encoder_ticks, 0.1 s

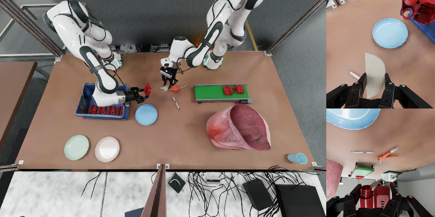R joints -3 20 26 -116 58 112 50, 445 -123 233, -41 76 -50, -88 -48 -1, 64. L joints -35 4 -19 -133 32 158 -45, 377 44 221, 38 -24 -89, -58 -82 -3, 40. Camera 869 24 1056, -34 -1 -94, 0 100 -2
2010,2280,2347,734,2705,3328,2616,64,1654,2089,1832,536,2408,3850,1538,40

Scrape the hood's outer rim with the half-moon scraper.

2010,2280,2347,734,2705,3328,2616,24,1668,2134,1867,576,2380,3760,1273,0
